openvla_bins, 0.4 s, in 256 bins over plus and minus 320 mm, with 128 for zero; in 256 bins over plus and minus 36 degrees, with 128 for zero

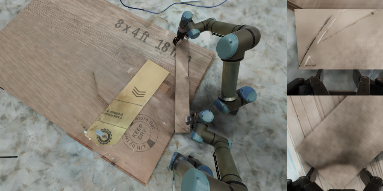R 318 -492 1402, 0 28 96, -75 63 -19, 88. L 371 213 1188, 0 28 96, 7 -96 28, 61. Camera 1212, 0 -28 -96

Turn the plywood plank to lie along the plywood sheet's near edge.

133 131 127 128 130 136 254 121 131 127 128 129 137 179
